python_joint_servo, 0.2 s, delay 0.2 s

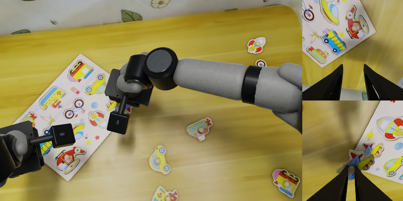R joints -55 12 -77 -83 -34 -4 -73, 405 77 58, -1 -1 -100, 35 94 -1, 11. L joints -54 88 -80 -130 4 40 -44, 276 302 108, 0 0 -100, -98 -20 0, 35. Camera 128 55 869, 31 -3 -95, -9 -100 0
right.servo_j([-0.966, 0.216, -1.342, -1.441, -0.594, -0.067, -1.267])
right.gripper.move(0.011)
left.servo_j([-0.950, 1.542, -1.401, -2.274, 0.070, 0.700, -0.761])
left.gripper.move(0.035)

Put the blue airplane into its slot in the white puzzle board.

right.servo_j([-0.953, 0.104, -1.335, -1.299, -0.676, -0.296, -1.245])
right.gripper.move(0.000)
left.gripper.move(0.036)
